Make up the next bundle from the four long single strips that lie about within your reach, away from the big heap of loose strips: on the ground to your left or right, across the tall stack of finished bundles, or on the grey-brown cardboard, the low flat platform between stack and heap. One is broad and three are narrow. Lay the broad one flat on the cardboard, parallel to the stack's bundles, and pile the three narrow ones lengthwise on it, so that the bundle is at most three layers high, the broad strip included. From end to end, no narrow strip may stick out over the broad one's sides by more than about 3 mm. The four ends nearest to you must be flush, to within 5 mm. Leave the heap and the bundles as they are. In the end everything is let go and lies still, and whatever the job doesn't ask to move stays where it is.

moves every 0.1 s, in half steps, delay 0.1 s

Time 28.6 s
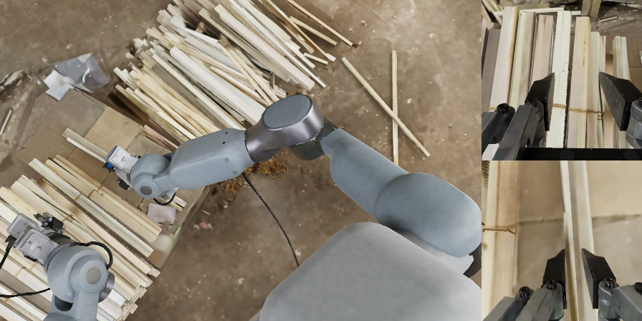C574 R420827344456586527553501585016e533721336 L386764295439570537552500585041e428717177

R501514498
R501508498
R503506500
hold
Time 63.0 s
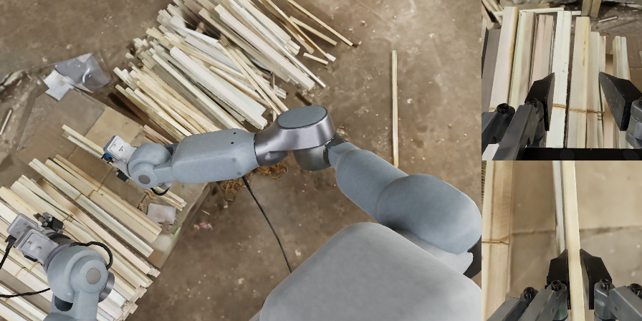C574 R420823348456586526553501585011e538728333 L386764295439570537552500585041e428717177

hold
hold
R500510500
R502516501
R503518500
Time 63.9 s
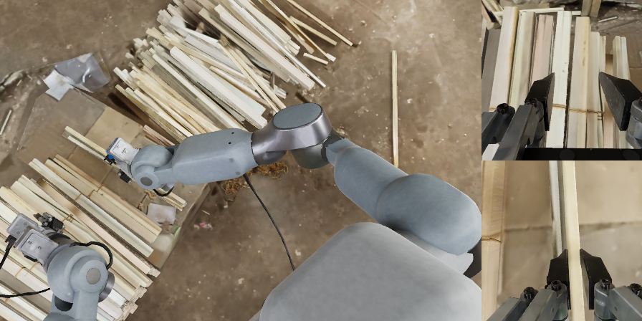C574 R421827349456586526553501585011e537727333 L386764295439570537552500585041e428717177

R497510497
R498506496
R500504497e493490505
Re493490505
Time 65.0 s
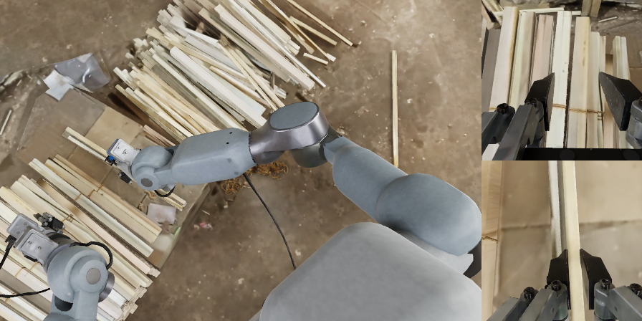C574 R421828349456586526553501585011e535725334 L386764295439570537552500585041e428717177

hold
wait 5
R500500500500500500514
R500500500500500500505
hold
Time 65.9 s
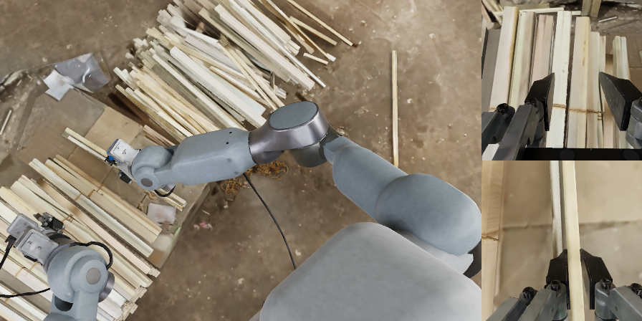C574 R421828349456586526552501585018e535725334 L386764295439570537552500585041e428717177

hold
hold
hold
R500492500
R500484500
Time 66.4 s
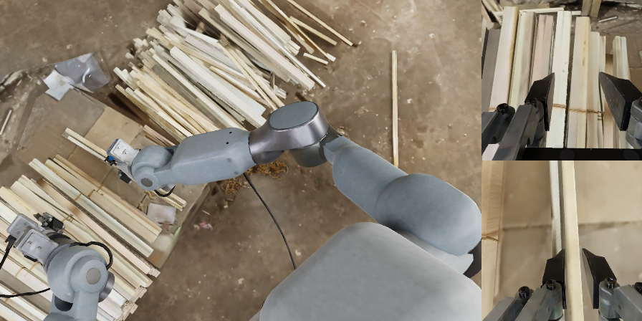C574 R421828348456586526552501585017e535725334 L386764295439570537552500585041e428717177

R500466503
R499452502
R496466502
R494484498e497486510
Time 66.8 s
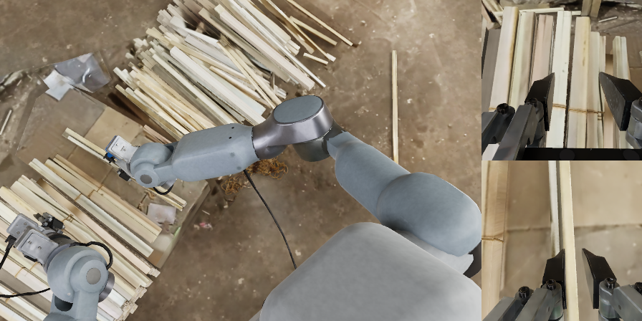C574 R421822349456586526552500585017e537724336 L386764295439570537552500585041e428717177

Re495490506
hold
hold
hold
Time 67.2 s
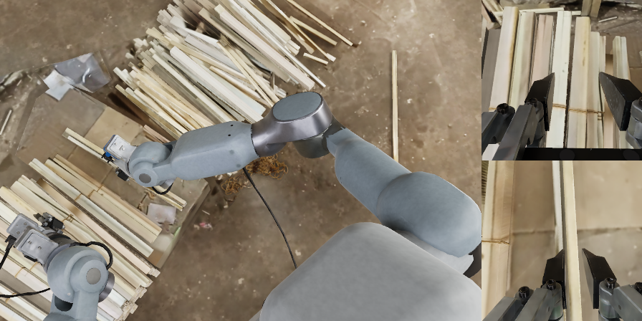C574 R421821349456586526552501585017e537722338 L386764295439570537552500585041e428717177

R523494503500504500527
R546486504500508500527
R590474503500514500520
R616462496499518502506
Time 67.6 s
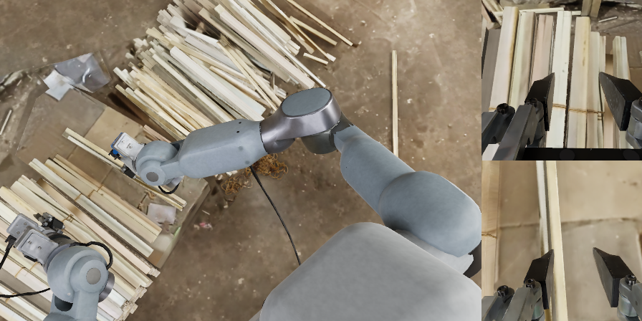C574 R428819351458586529556500583040e544723341 L386764295439570537552500585041e428717177

R630458495499518502500
R627456490497518503500
R628454491496518502500
R632456493497518500500
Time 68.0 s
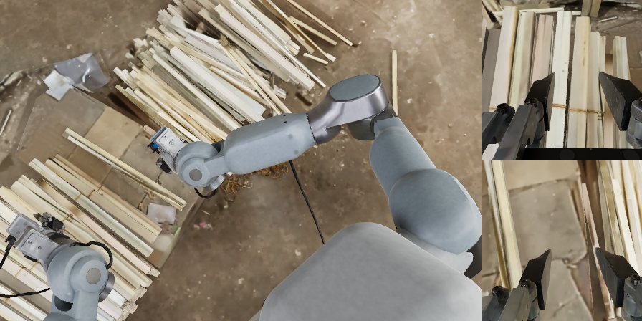C574 R455812353463586535568499573043e567723347 L386764295439570537552500585041e428717177

R629454496499518502500
R632456493499520502500e620484495
R632456496499520502500e620480489
R632456496496520502500
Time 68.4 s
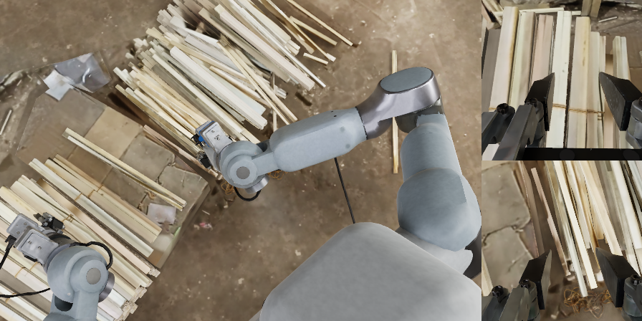C574 R483803354468586541578499562043e591718349 L386764295439570537552500585041e428717177

R634456500499520502500
R632456502499520502500
R633458497497520500500
R634456500500520500500
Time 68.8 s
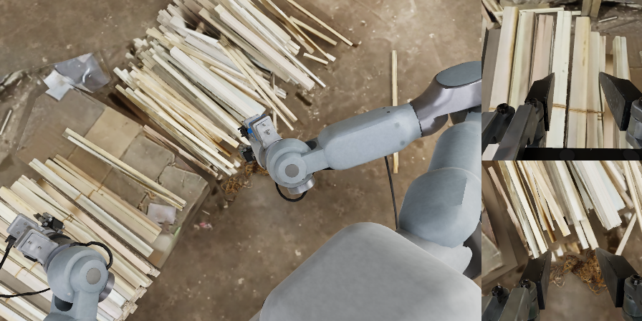C574 R511794356474586545587500550043e613707346 L386764295439570537552500585041e428717177

R632458499500520500500
R634462500497520500500
R637472503497520500500e586378457
R641478504500520500500
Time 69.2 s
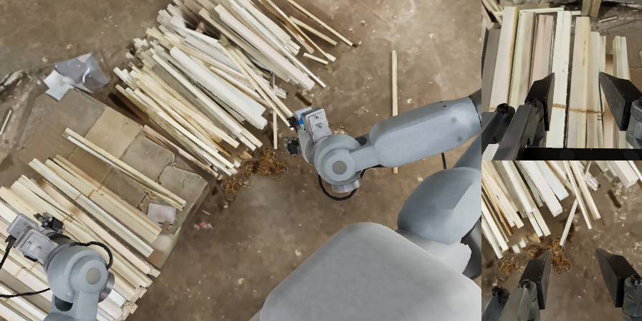C574 R538786357481586548593501536043e632686341 L386764295439570537552500585041e428717177

R644496501498522499500
R645508502498522499500
R648526502498522496500
R651536501498522496500
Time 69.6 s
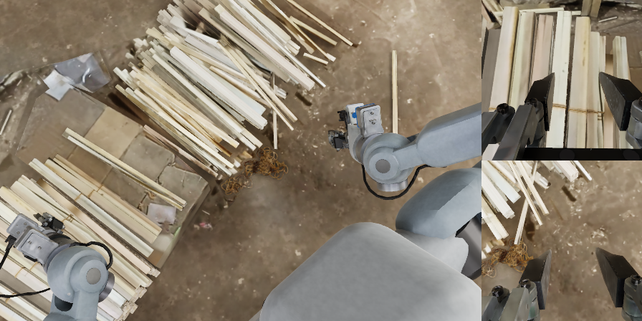C574 R566785359487585551598502521043e642662333 L386764295439570537552500585041e428717177

R647550503498522496500
R647560503498522496500
R640572502498520496500
R640580505498520496500
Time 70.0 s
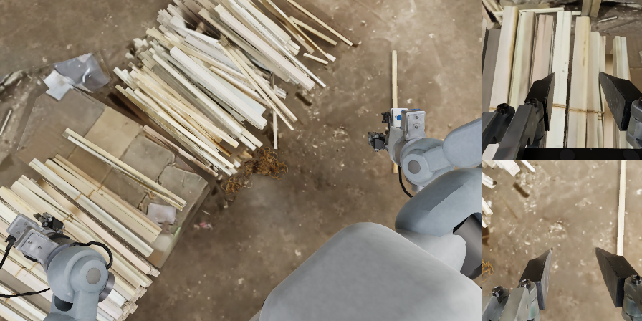C574 R596797361496586552600502505043e641653331 L386764295439570537552500585041e428717177

R620576505500518497500
R607568504501514496500
R574550501500510497500
R551532500500506497500
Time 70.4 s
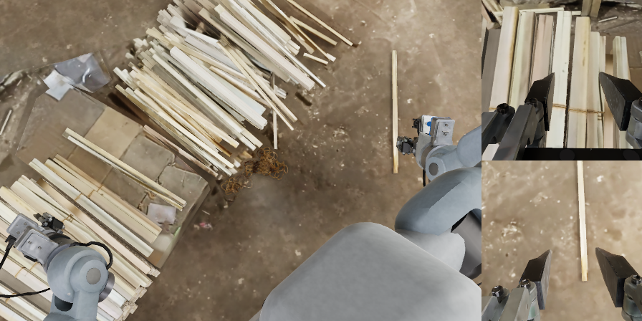C574 R613809361501586552600502495043e641658333 L386764295439570537552500585041e428717177

R522514502
R511506499
R504502498
R503502497
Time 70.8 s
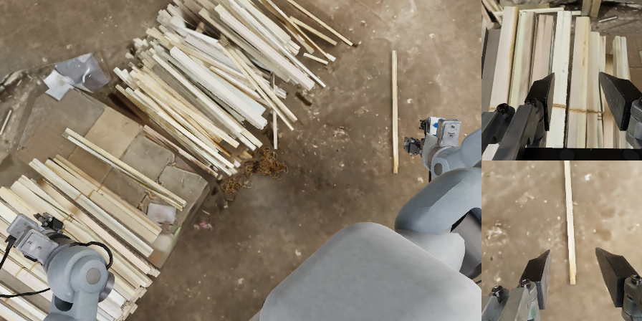C574 R618811362503585552600501494043e641660334 L386764295439570537552500585041e428717177

R503502497
R503502497
hold
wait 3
R502516517500500500489
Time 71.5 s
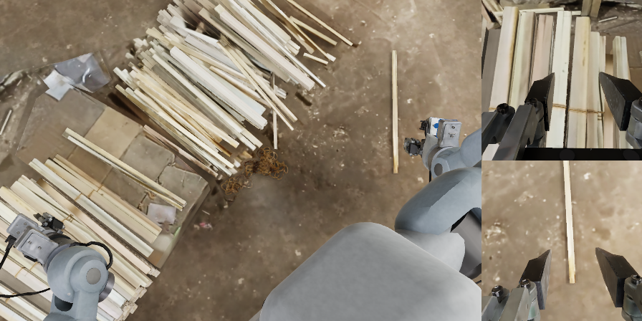C574 R618811361503586552600501493043e641661334 L386764295439570537552500585041e428717177

R502532535500500500489
R502558574500500500491
R503578601
R505586617
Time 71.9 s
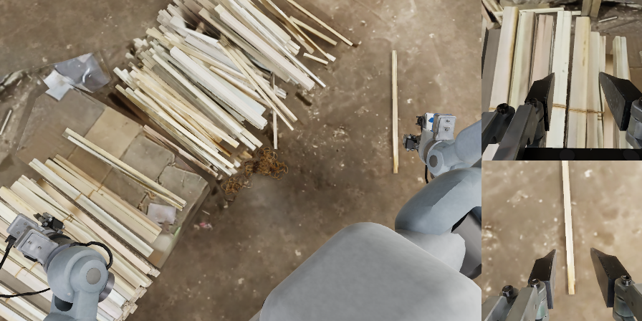C574 R619821369503587550600500493033e640668335 L386764295439570537552500585041e428717177

R510586618
R510576608
R512566600
R509544572
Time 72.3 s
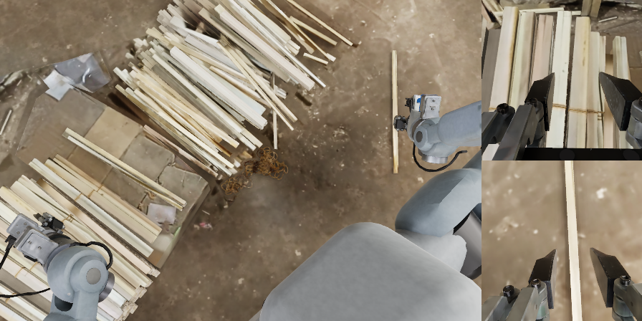C574 R620839388503587550600501494032e637684337 L386764295439570537552500585041e428717177

R505526551
R503510525
R498502512
R498498506
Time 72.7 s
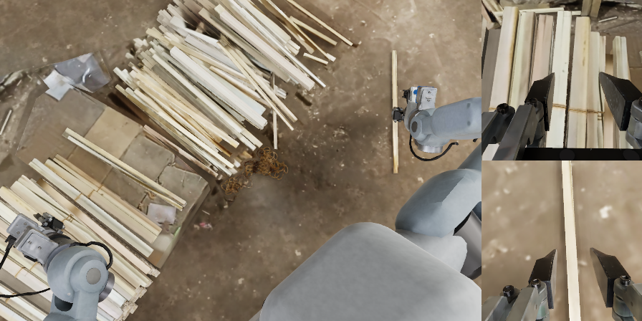C574 R621844396503586551600500493032e634691338 L386764295439570537552500585041e428717177

R496498505
R496498505
R496498505
hold
hold
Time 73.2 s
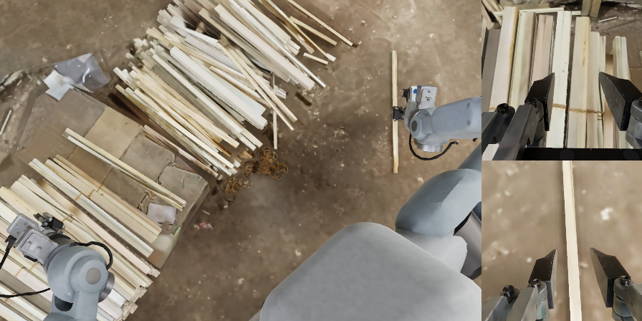C574 R621844396503586551600500493032e634692338 L386764295439570537552500585041e428717177

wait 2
R499508504
R501516508
R500532516
R504542521503500500500
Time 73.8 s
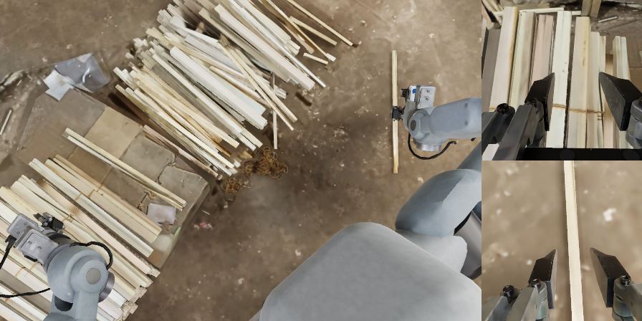C574 R621847398503586551600501493032e633695338 L386764295439570537552500585041e428717177

R503538515
R506528505
R509518502
R506512499
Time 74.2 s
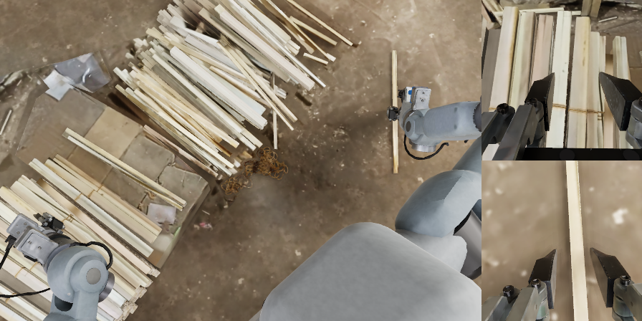C574 R620853400503585552600501493032e630701338 L386764295439570537552500585041e428717177

R504506498
R503502497
hold
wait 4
R500500500500500500468
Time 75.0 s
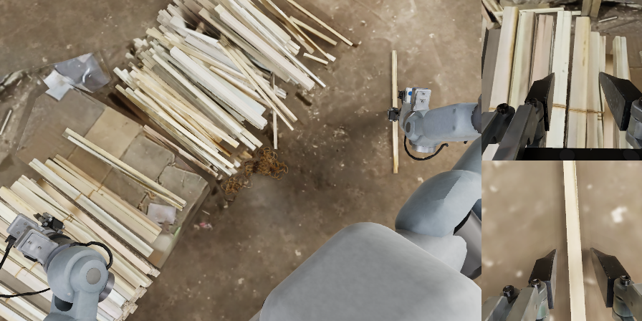C574 R621854400503585552600501493032e630702337 L386764295439570537552500585041e428717177

R500500500500500500468
R500500500500500500478
R500500500500500500489
R500500500500500500489
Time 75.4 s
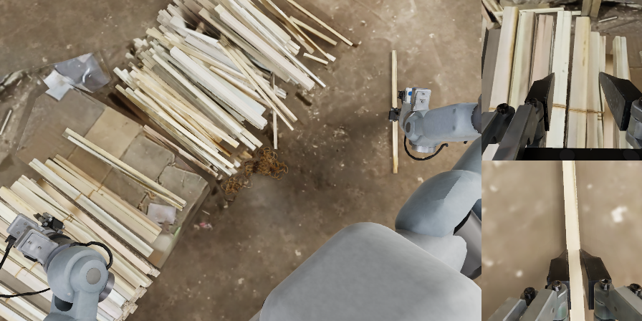C574 R621854400503585552600501493011e630702337 L386764295439570537552500585041e428717177

R500500500500500500489
R500494500
R500486500
R502470501
R500458503
R496472505
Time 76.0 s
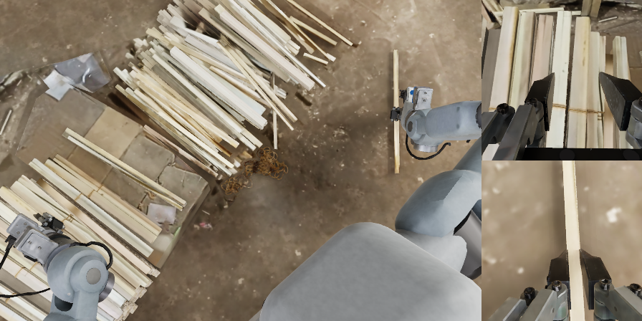C574 R621850399503586552600500493011e631699338 L386764295439570537552500585041e428717177

R495490503
R494500501
hold
hold
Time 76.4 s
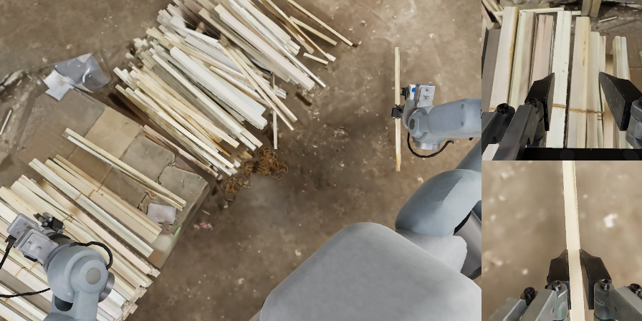C574 R621848400503585552600501493011e633695338 L386764295439570537552500585041e428717177

R491480498
R485460493500496500490
R472424487500494500490
R461400479500492500490
R442390473500490503490
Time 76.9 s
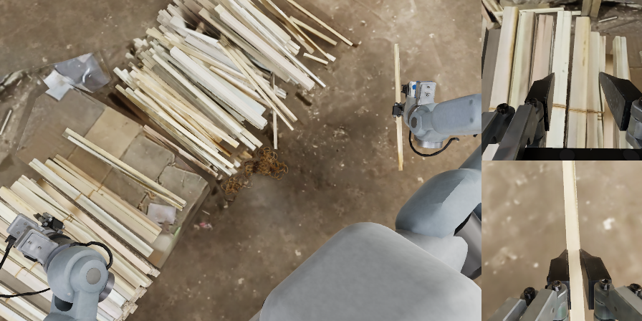C574 R619837398503585552600499496011e636686338 L386764295439570537552500585041e428717177

R430394469499488504490
R412406465499486504490
R402414465500484503490
R385432461499482502490
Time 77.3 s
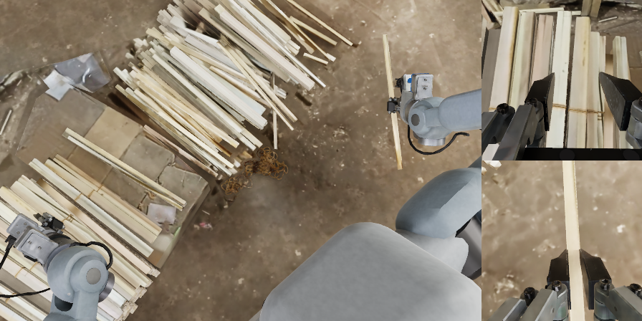C574 R606817392498585552600500505011e640670335 L386764295439570537552500585041e428717177

R381442463499482502490
R370462464499480504490
R367476467500480503490
R363490466500480503490
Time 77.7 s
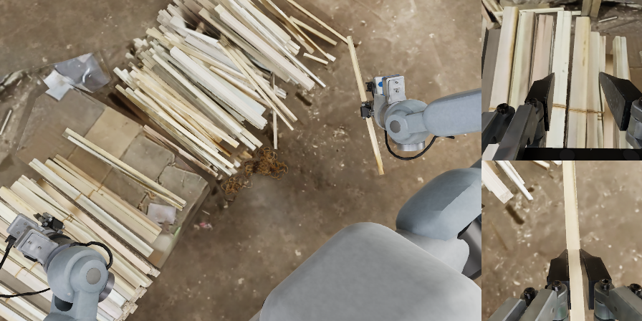C574 R583807385491585551598499518011e640669335 L386764295439570537552500585041e428717177

R360494466499480504490
R366498469499480502490
R366496469500480503490
R365496470500480503490e466588511
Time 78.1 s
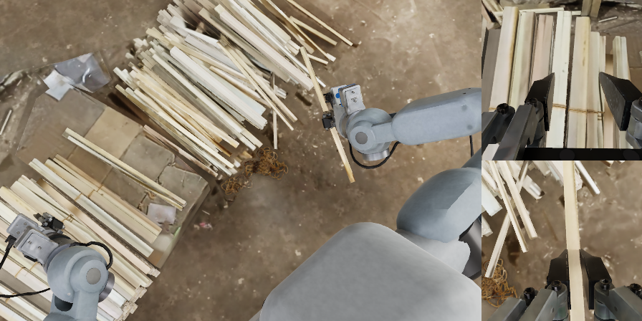C574 R556806379484586549595500532011e636682339 L386764295439570537552500585041e428717177

R367498470502480501490e460592508
R369500468500482503490
R372500468499482502490
R370496477502482501490
